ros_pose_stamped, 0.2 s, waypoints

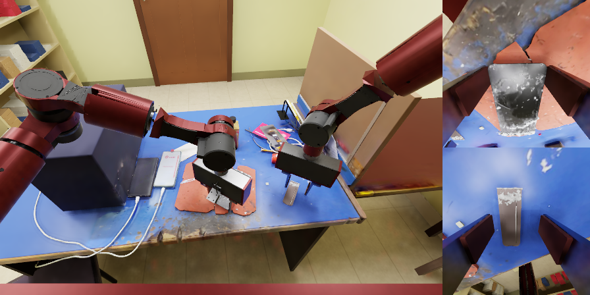R 476 -233 34, 0 0 -100, -48 -88 1, 56. L 431 8 31, 0 0 -100, 55 83 0, 67. Base. Camera 94 -1 605, 70 1 -71, 0 -100 -2
right_pose: {position: {x: 0.4757, y: -0.2326, z: 0.0344}, orientation: {x: 0.969, y: -0.247, z: -0.001, w: 0.002}}
right_gripper: {position: 0.0561}
left_pose: {position: {x: 0.4310, y: 0.0079, z: 0.0308}, orientation: {x: -0.288, y: -0.958, z: -0.002, w: 0.002}}
left_gripper: {position: 0.0668}
base: {forward: 0.0000, left: 0.0000, turn_left: 0.000}

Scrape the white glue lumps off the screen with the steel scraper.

right_pose: {position: {x: 0.4763, y: -0.2300, z: 0.0320}, orientation: {x: 0.969, y: -0.247, z: -0.001, w: 0.002}}
right_gripper: {position: 0.0562}
left_pose: {position: {x: 0.4334, y: 0.0115, z: 0.0298}, orientation: {x: -0.322, y: -0.947, z: -0.002, w: 0.002}}
left_gripper: {position: 0.0268}
base: {forward: -0.0004, left: -0.0005, turn_left: 0.001}
